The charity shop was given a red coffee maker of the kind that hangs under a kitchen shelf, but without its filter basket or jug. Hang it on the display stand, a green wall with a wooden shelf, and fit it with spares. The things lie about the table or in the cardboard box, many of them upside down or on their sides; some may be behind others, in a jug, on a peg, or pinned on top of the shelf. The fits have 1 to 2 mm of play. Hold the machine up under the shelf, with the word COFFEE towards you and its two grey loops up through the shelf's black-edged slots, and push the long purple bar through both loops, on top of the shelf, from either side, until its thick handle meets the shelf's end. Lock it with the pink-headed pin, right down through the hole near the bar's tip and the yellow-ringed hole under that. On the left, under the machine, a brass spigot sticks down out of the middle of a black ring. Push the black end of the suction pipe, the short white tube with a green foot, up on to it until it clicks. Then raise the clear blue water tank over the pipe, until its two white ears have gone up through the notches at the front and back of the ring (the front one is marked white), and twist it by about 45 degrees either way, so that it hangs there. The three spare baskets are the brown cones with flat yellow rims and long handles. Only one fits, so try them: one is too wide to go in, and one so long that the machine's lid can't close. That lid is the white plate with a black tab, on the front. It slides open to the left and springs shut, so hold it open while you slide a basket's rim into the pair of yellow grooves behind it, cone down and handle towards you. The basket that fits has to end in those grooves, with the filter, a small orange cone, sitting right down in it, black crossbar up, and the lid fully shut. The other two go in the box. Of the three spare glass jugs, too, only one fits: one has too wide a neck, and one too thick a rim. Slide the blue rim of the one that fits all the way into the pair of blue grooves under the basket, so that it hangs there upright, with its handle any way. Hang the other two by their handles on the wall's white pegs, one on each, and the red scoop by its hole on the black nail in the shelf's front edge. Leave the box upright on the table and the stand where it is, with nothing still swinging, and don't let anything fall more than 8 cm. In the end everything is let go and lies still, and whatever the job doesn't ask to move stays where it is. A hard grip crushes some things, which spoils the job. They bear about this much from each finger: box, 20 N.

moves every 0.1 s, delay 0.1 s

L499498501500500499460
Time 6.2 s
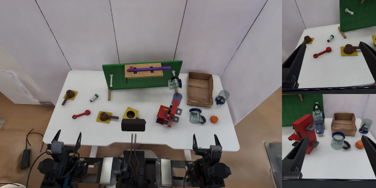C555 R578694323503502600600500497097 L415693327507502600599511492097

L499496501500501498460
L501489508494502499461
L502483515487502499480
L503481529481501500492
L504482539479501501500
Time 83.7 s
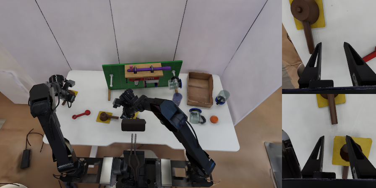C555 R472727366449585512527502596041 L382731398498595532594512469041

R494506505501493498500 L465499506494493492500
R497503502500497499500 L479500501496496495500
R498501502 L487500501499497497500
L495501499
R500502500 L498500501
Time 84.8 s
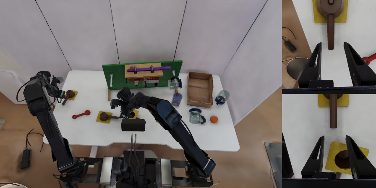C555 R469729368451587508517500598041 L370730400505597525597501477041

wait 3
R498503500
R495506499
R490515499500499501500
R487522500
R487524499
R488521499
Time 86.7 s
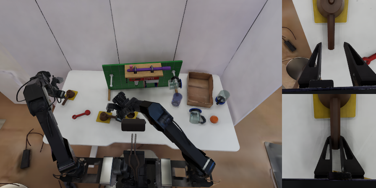C555 R461743370449586508517501599016 L370730400506597525597500477041

R500495499
R500491499
R500483499
R500476500
R497476502
R496479503502500502490
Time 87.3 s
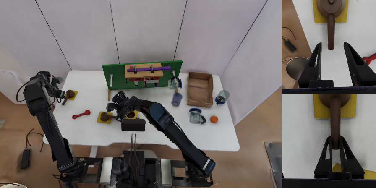C555 R462739368452587506517502599016 L370730400506597525597500477041

R498488502
R498493501
R498495502
R497495502
R497495502
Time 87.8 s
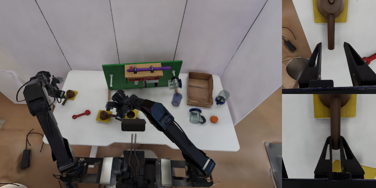C555 R462736369452587507517502599016 L370730400506597525597500477041

R498496502
R499497501
R499498501
R499498501
hold
hold
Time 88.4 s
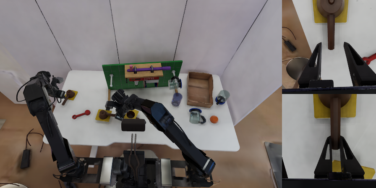C555 R461735369451587508517501599016 L370730400506597525597500477041

hold
R505498501
R510495502500502499490
R526484505500505496490
R540476508500508494490
R554467509500510493490
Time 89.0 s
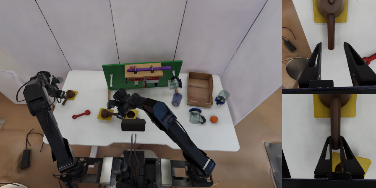C555 R469730370455589510522500598016 L370730400506597525597500477041

R562462507501511493490
R567464503500512492490
R568467499500513492490
R569471498500515493490
R569473497500515494490
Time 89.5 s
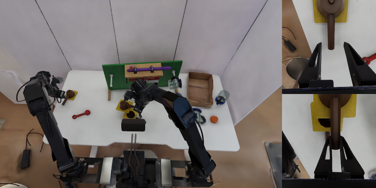C555 R500713372470593520542494591016 L370730400506597525597500477041

R571474498501518495490
R571475499501520496490
R570475502502522498490
R569475506503525500490
R567473514505528504490
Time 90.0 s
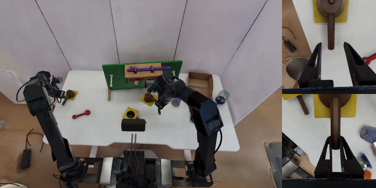C555 R531701373482594530568489573016 L370730400506597525597500477041

R565471520507529507490
R563477530507529508490
R561483538507529508490
R558496546506526507490
R555510549504523506490
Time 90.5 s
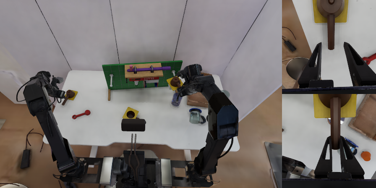C555 R562689385491587548595493531016 L370730400506597525597500477041

R554525548501521504490
R553533546500519503490
R552540541499518502490
R551543538499516502490
R549546532498515501490
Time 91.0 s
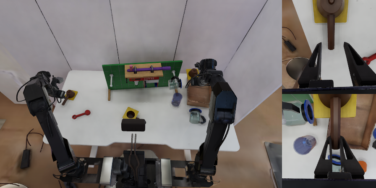C555 R587701407502585553600499497016 L370730400506597525597500477041

R549548527498514501490
R540542519498511501490
R533535513498509501490
R521523508499506500490
R512511505500503500490
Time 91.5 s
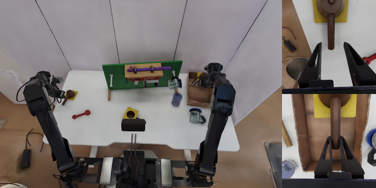C555 R607720418511587549597501478016 L370730400506597525597500477041

R505504502
R503503501
R502503500
R501503500
R501502500
R501502500
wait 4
R499505500
R498509499
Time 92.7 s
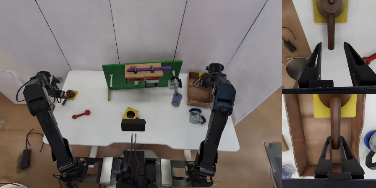C555 R609721419512586549597500476016 L370730400506597525597500477041

R498521498
R497530496498501500490
R497534496
R496534496
R497527496
